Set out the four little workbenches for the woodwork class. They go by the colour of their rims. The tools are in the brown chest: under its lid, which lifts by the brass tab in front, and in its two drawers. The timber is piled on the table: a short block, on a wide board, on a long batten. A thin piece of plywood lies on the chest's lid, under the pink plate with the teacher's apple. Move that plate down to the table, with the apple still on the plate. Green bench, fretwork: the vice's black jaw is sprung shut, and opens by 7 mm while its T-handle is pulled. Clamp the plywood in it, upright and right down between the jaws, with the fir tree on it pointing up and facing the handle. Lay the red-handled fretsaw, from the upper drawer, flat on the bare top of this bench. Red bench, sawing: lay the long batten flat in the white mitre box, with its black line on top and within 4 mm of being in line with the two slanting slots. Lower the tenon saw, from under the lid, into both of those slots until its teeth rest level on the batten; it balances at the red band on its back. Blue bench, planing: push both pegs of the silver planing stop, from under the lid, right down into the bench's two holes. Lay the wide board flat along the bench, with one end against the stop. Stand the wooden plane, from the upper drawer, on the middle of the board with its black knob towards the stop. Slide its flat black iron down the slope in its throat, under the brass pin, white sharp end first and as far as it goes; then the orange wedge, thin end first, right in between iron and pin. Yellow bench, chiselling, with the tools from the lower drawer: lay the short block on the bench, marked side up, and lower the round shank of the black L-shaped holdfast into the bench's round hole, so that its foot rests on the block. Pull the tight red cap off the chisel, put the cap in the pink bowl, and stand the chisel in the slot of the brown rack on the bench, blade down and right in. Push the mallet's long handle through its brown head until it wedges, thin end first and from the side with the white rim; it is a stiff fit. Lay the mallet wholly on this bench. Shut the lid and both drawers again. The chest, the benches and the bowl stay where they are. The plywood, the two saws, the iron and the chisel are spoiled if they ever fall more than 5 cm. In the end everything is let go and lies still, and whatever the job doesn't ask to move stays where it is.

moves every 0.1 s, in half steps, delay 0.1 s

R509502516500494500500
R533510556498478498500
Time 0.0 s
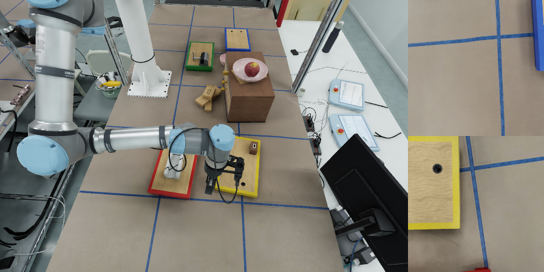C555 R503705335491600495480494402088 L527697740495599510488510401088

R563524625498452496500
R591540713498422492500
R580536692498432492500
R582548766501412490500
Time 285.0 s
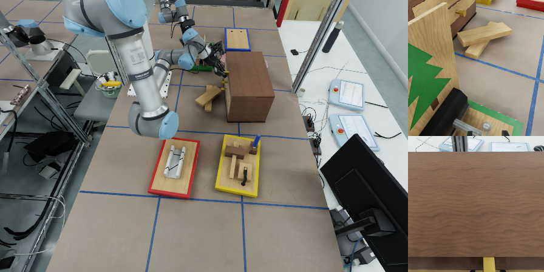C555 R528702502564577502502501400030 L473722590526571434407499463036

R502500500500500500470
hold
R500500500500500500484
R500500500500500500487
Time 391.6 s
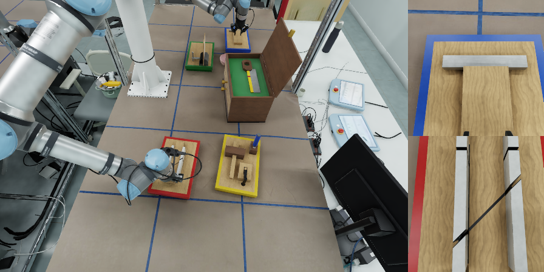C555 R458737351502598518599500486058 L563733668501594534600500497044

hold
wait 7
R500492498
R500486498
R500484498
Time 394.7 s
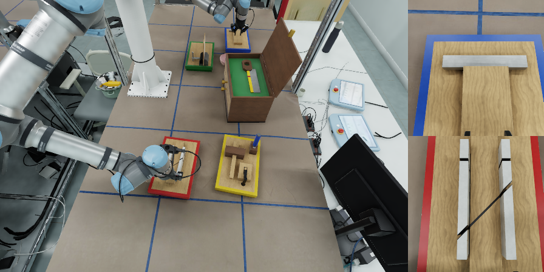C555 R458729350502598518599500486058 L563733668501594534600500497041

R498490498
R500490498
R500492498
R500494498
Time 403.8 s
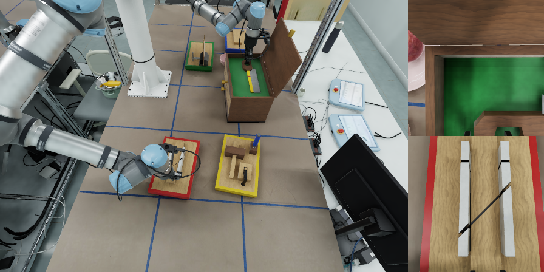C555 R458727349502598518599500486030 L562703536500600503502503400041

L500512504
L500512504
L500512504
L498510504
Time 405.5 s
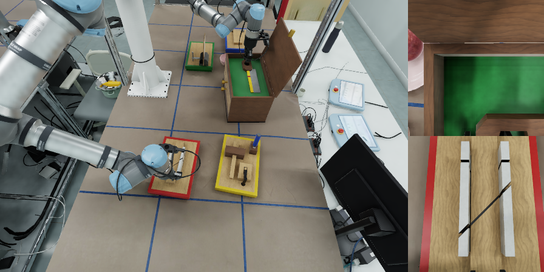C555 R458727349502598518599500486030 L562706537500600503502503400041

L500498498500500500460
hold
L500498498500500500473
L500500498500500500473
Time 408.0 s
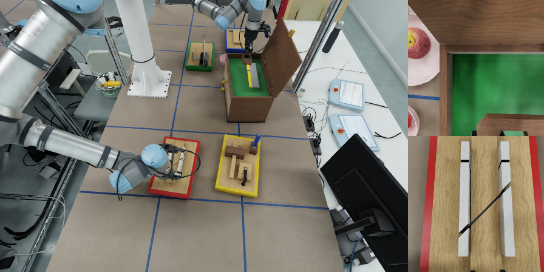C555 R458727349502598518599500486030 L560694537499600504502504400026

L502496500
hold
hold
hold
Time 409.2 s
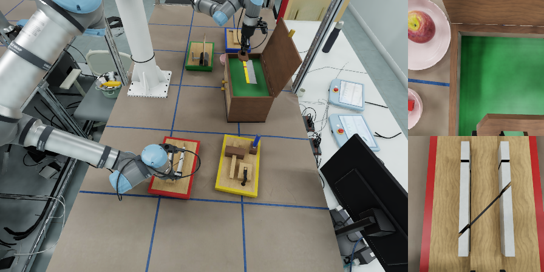C555 R458727349502598518599500486030 L551689540492600500507501400026

L326428581490468541490
L326424579490468541490
L343428570492472536490
L369438559494476530490
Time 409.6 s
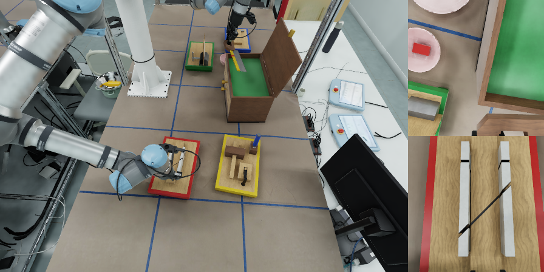C555 R458727349502598518599500486030 L528679550474596493521499402026

L406456543495482522490
L441474529497488514490
L469488518498494508490
L485496511
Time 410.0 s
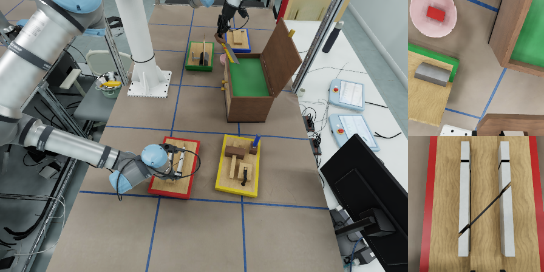C555 R458727349502598518599500486030 L515673556465593488529499404026

L492500506
L496502504
hold
hold
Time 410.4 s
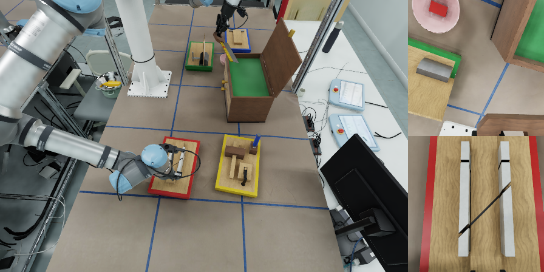C555 R458727349502598518599500486030 L514673557464593488530499405026

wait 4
R502500502
R506500506500504498500
R515498513498506496500
R527496523498512494500
R538494534496516492500
R549490548497520490500
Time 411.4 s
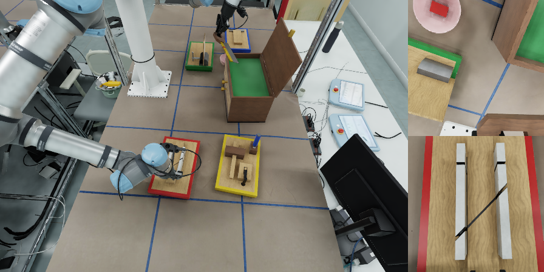C555 R459727350504598517599499483030 L514673557464593488530499405026

R559486561497526486500
R566482575499530484500
R573478588503534482500
R577474602507540480500
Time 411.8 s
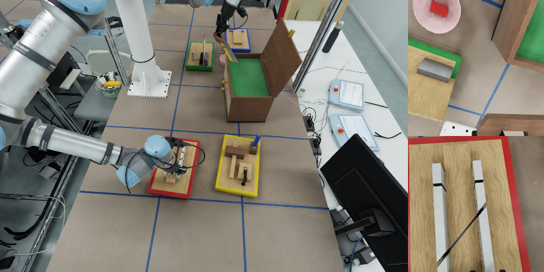C555 R466725357511598515596494473030 L514673557464593488530499405026

R580468616513542477500
R581462628517546477500
R580454640525548477500
R576448650531550476500
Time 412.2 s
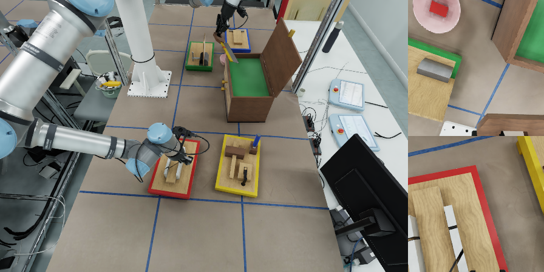C555 R475722370522596516589487457030 L514673557464593488530499405026

R570442659537552478500
R563436665543554480500
R555430667549554483500
R547424668553552487500
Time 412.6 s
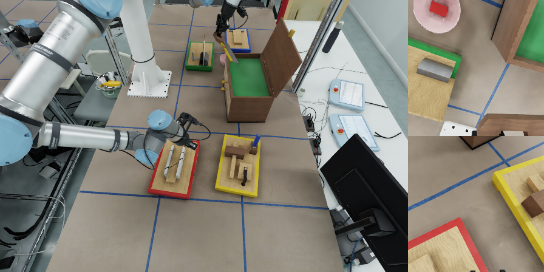C555 R484715388535591523576486437030 L514673557464593488530499405026

R539420664557550489500
R532418657558548493500
R524420649558544495500
R517422637558542499500
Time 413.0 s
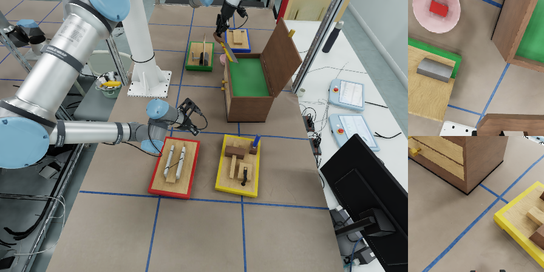C555 R489706407546582534561499421030 L514673557464593488530499405026

R513426624554536501500
R508432606550532503500
R505440590544526504500
R502450570536522504500
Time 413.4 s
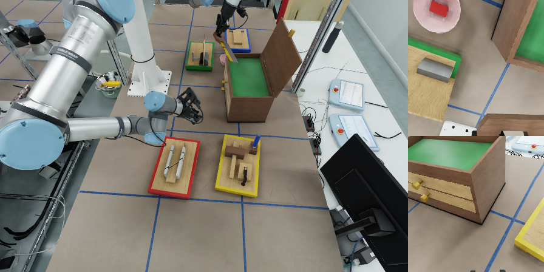C555 R491698422552573544547518414030 L514673557464593488530499405026

R501464552526516503500
R500476532516510503500
R499486520510506501500
R501492510
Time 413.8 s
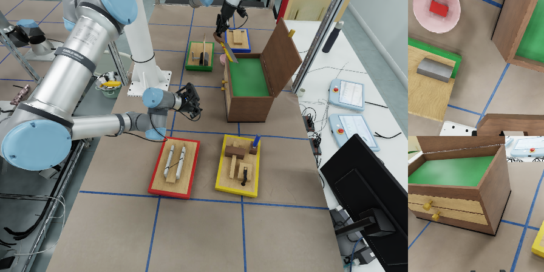C555 R491693429555569548541529413030 L514673557464593488530499405026

R500494506
R500496504
R500498504
hold
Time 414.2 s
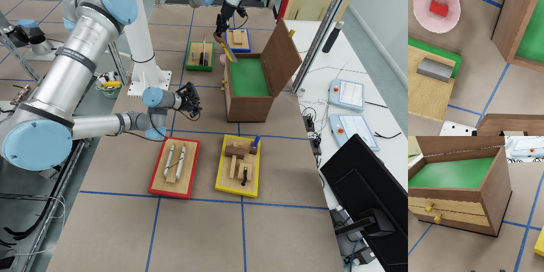C555 R491692430555568549540530413030 L514673557464593488530499405026

R504500506
R513504517504506502500
R528510535508514504500
R547516556512524505500
R564520581519536509500
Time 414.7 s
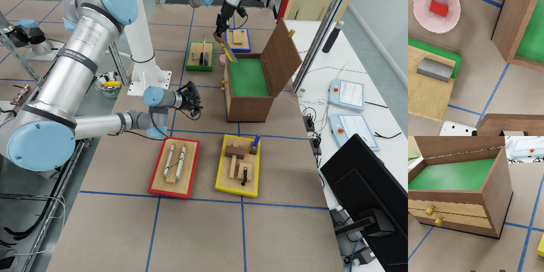C555 R493692432556567549537532413030 L514673557464593488530499405026

R578524606527544511500
R587522632533554512500
R592516653539560512500
R591510673545564514500
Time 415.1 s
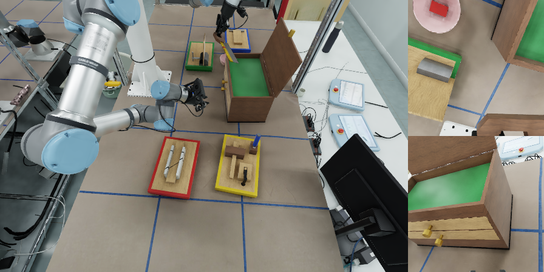C555 R501695444561565546521543412030 L514673557464593488530499405026

R586500690551568513500
R579486702555570513500
R567470711559572511500
R555454713563570509500
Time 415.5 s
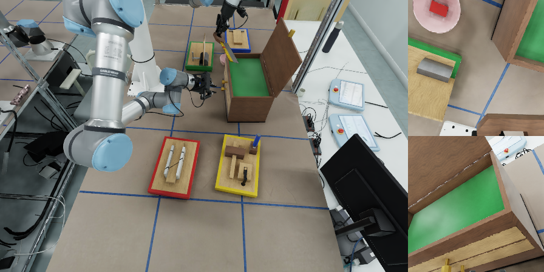C555 R512695466570559540494560421030 L514673557464593488530499405026

R541440712564568507500
R527426705564566505500
R516416693564560505500
R505408678560556503500
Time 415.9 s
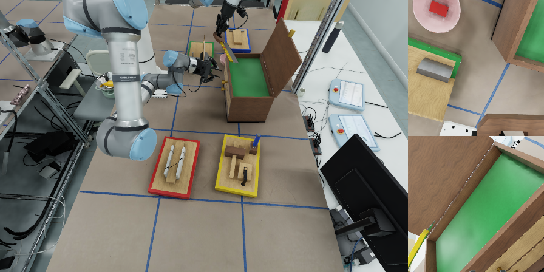C555 R518688492579552533472578444030 L514673557464593488530499405026

R498404660558550501500
R491406639552544499500
R490414617546536500500
R489428591536528498500
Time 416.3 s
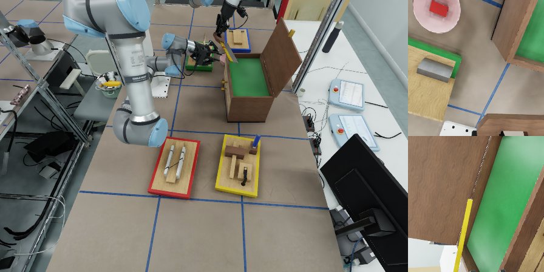C555 R518677512585545528462588473030 L514673557464593488530499405026

R491448565526520499500
R494468540516512499500
R497482522508508500500
R499494512
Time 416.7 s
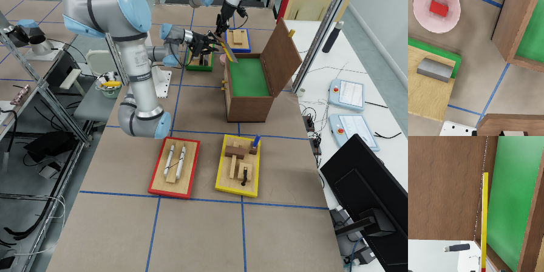C555 R517669521588541525461591488030 L514673557464593488530499405026

R500498506
R500502502
hold
R500504500
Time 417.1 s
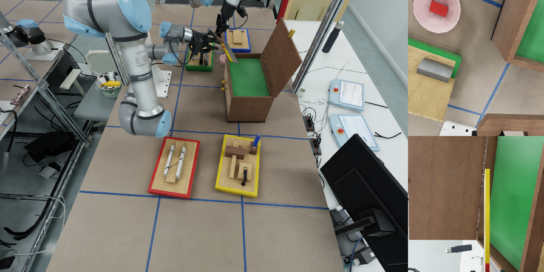C555 R517668522588541524461591490030 L514673557464593488530499405026

hold
hold
hold
hold
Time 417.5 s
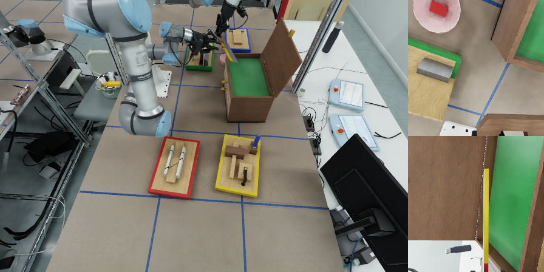C555 R517669522588541524461591489030 L514673557464593488530499405026

hold
R506504502
R514506503
R514506503
R520506503502500498500
R522506503
R522506503
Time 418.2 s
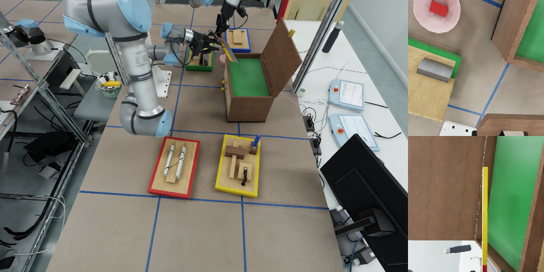C555 R518670523588541524461591489030 L514673557464593488530499405026

R522506503
R518504503
R518504503
R516504503
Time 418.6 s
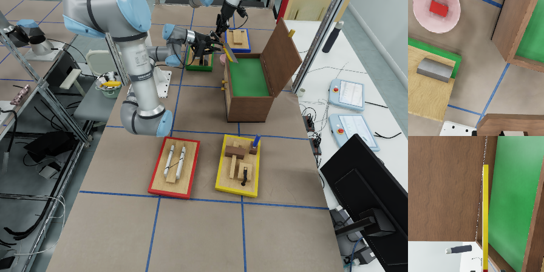C555 R521671523588540524461592490030 L514673557464593488530499405026

R516504503
R516504503
R514504503
R514502503
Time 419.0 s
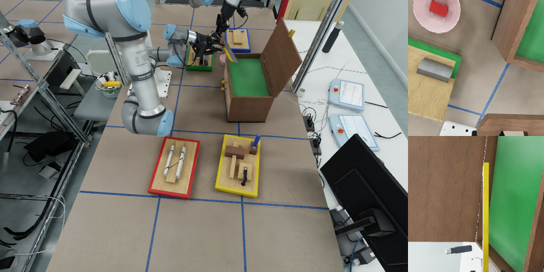C555 R522672524588540524461592490030 L514673557464593488530499405026

R512502501
R512500501
R510500501
R510500501
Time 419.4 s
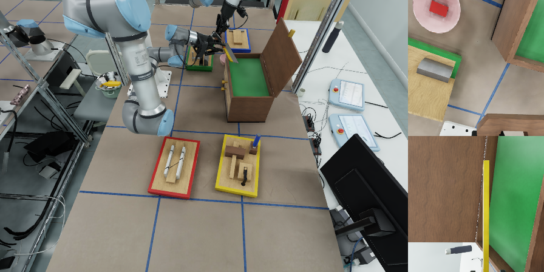C555 R523672524588540524461592490030 L514673557464593488530499405026

R508500502
R508500502
R510500499
R510500499
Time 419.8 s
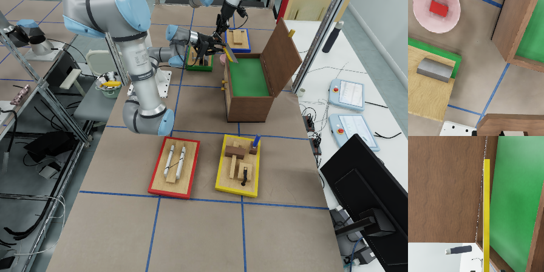C555 R524672525588540524461592490030 L514673557464593488530499405026

R510500499
R510500501
R510500501
R510500501
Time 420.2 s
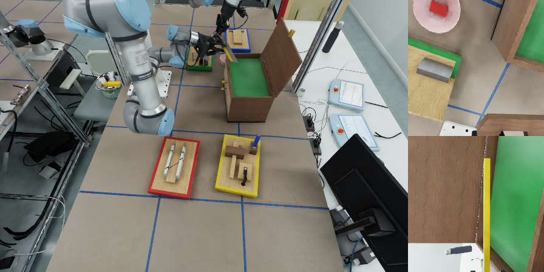C555 R525673525588540524461592490030 L514673557464593488530499405026

R508500502500500500470
R506500500500500500470
R504498500500500500470
hold
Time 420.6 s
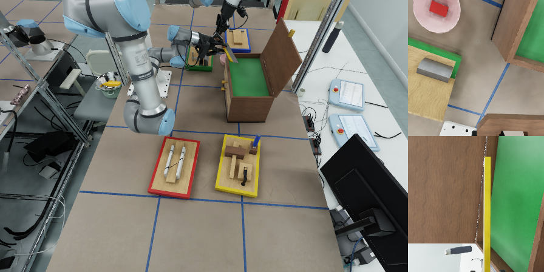C555 R526673525588540524461592490023 L514673557464593488530499405026

R502498500500502500485
R502498498500502500493
R502498498500502500493
R502498498502500500493
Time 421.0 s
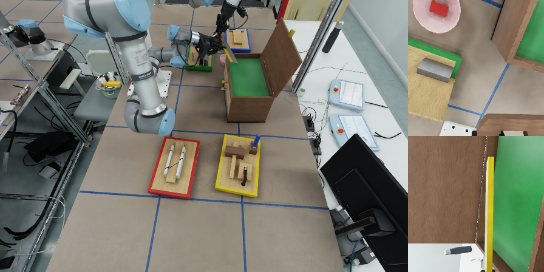C555 R526673525588540524461591490007 L514673557464593488530499405026

hold
hold
hold
hold
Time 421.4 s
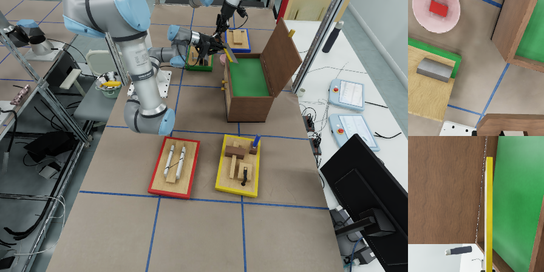C555 R526673525588540524461592490007 L514673557464592488530499405026

hold
hold
hold
hold
L502500502500500500516
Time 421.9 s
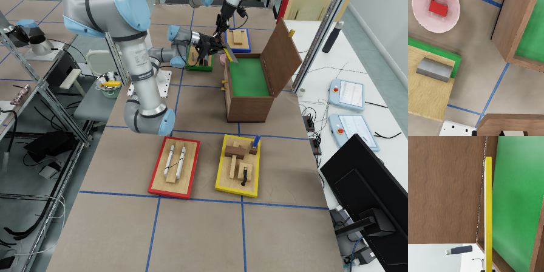C555 R526673525588540524461592491007 L514673557464592488530499405026

L502500502500500500516
L502500502500500500516
L502500502500500500516
L502500502500500498513
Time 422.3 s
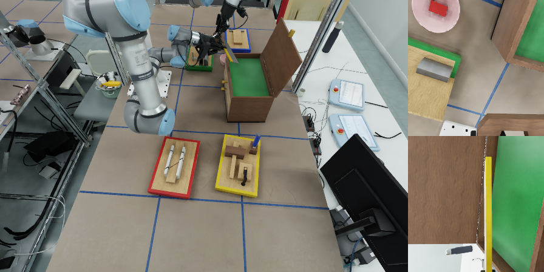C555 R526673525588540524461592491007 L514673557464592488530499405035

hold
hold
hold
hold
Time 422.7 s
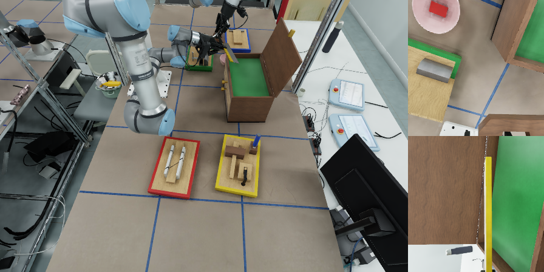C555 R526673525588540524461592490007 L514673557464593488530499405042

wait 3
L502492500
L504486502
L508474502
L512464501
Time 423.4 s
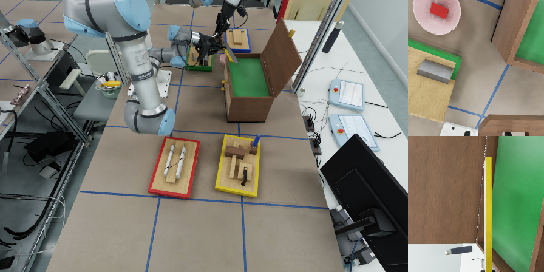C555 R526673525588540524461592490007 L515672557465593488530499405042

L514458501
L516456503
L514458503
L514462503
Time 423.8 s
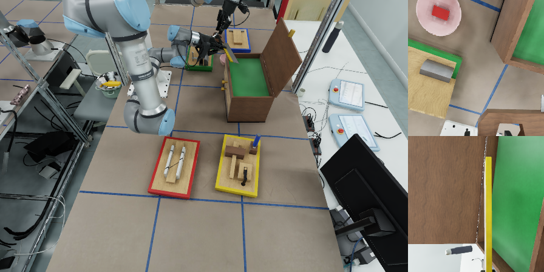C555 R526673525588540524461592490007 L516668558465593488530498405042

L510472501
L508480500
L504488500
L502494498
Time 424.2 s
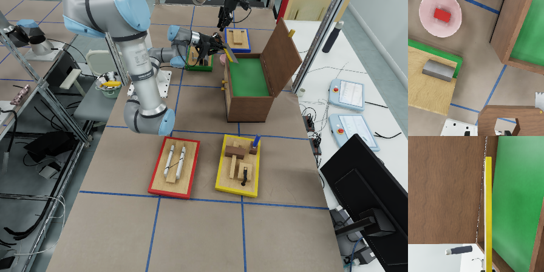C555 R526673525588540524461592490007 L517664558465593488530498405042

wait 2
R500504496496500500493
R501514480490496501493
R500528456478488503493
R498544426466480508493
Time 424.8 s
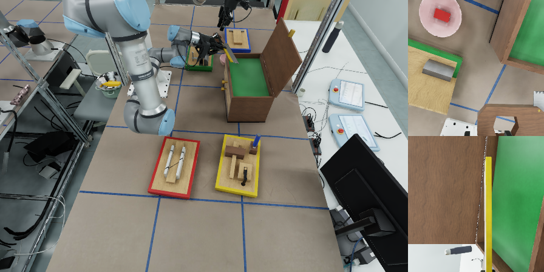C555 R526673524588541524461591489007 L518664558465593488530498405042

R494558394454470510493
R487568367445462515493
R476574341437454517493
R462574320431446520493
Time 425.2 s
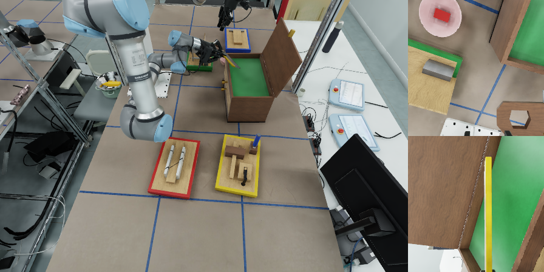C555 R525680513583549526459586469007 L518664558465593488530498405042

R448568304427440520493
R431558295427436522493
R417546294429432522493
R403532301435432523493
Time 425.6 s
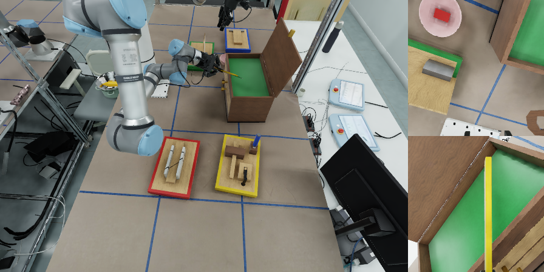C555 R520689490572563528464568436007 L518664558465593488530498405042

R394518311441432523493
R391506328447434523493
R392496349455440522493
R399490373465446520493
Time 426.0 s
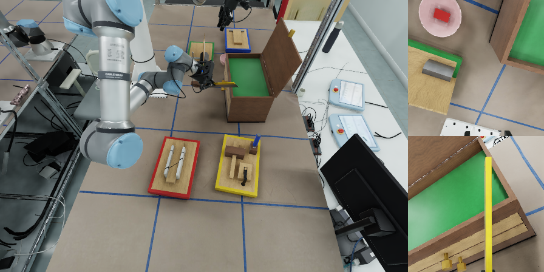C555 R508692468557577528480546413007 L518664558465593487530498405042

R413486398473456515493
R434488427481468511493
R458490454488480507493
R477494473494488504493
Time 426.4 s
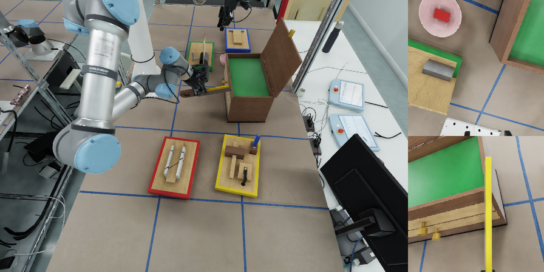C555 R497691455546584528495534406007 L518664558465593487530498405042

R487496487496494502493
R494498492
R498498496
hold
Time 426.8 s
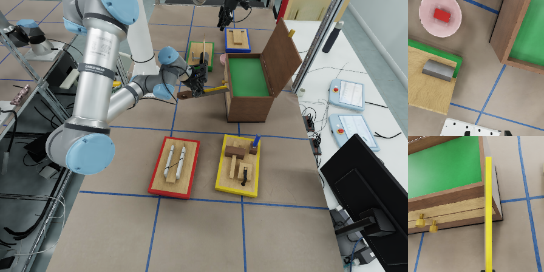C555 R495690452544586528498532405007 L518664558465593488530498405042

R500504492498498500493
R499512478494494500493
R498524454486488503493
R494538424478482505493
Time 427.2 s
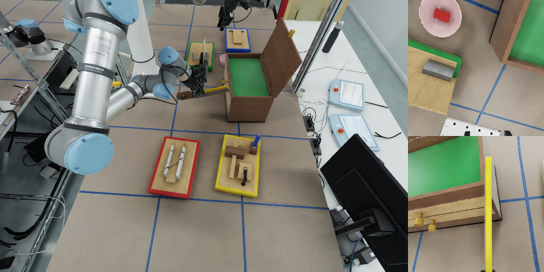C555 R495690451543586527499530405007 L518664558465593488530498405042

R490552390468474508493
R483562359462468510493
R473570331459462514493
R460574310455456518493
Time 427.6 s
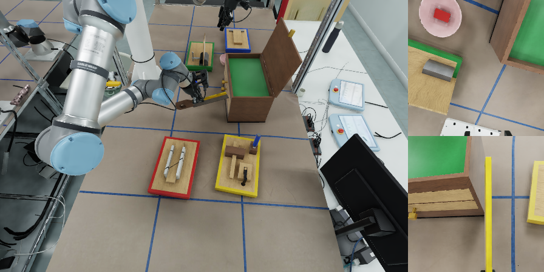C555 R494696440539590521508519402007 L518664558465593488530498405042

R447572293457452522493
R434570283457450526493
R420564278463450528493
R408556281468450530493
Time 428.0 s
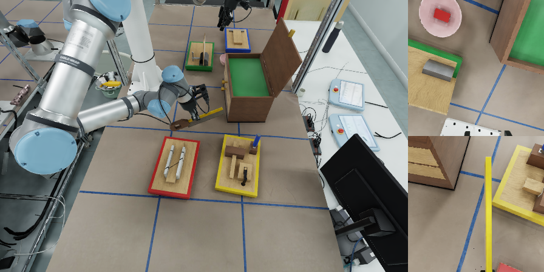C555 R488704416528596510526502403007 L518664558465593488530498405042

R397548291474452531493
R392540305480456531493
R389532324486460531493
R394526345491464528493
